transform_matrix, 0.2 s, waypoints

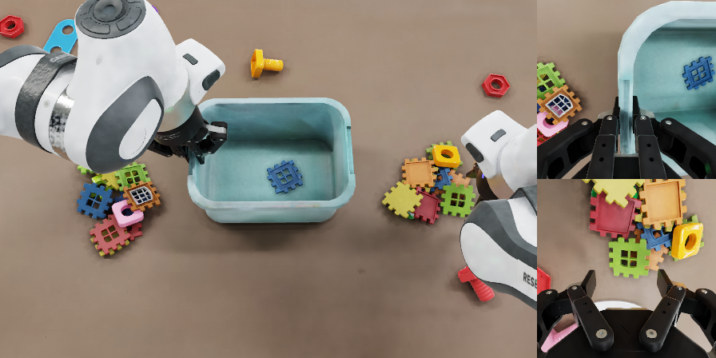R 465 -323 43, 16 -1 -99, 98 -8 16, 77. L 489 130 101, 1 -12 -99, 7 -99 12, 14. Camera 150 0 856, 38 2 -93, 6 -100 1
right matrix: 0.080 0.984 0.159 0.465 0.997 -0.080 -0.007 -0.323 0.006 0.159 -0.987 0.043; gripper: 0.077
left matrix: 0.998 0.069 0.013 0.489 0.070 -0.990 -0.121 0.130 0.004 0.121 -0.993 0.101; gripper: 0.014

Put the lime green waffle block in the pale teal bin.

right matrix: 0.098 0.980 0.173 0.472 0.995 -0.096 -0.018 -0.322 -0.001 0.174 -0.985 0.027; gripper: 0.076
left matrix: 0.998 0.069 0.013 0.489 0.070 -0.990 -0.120 0.130 0.005 0.121 -0.993 0.101; gripper: 0.000
